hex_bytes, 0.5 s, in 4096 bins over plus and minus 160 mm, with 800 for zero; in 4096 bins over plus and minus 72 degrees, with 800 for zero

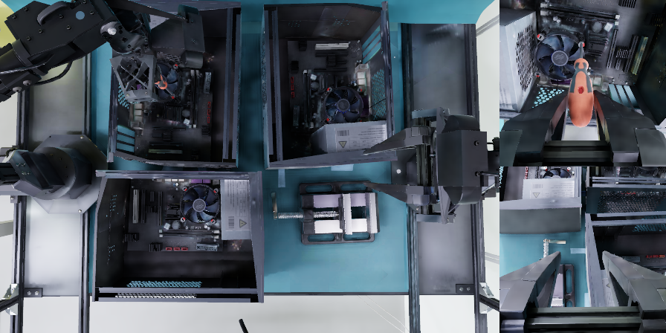R 199 473 20, -71 70 -1, -1 0 100, 42. L -179 586 205, 1 100 0, 10 -1 -100, 22. Camera 830, 2 100 5, 100 -2 0

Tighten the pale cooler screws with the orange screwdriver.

8008008008008008006688147FB818806803A53FFF
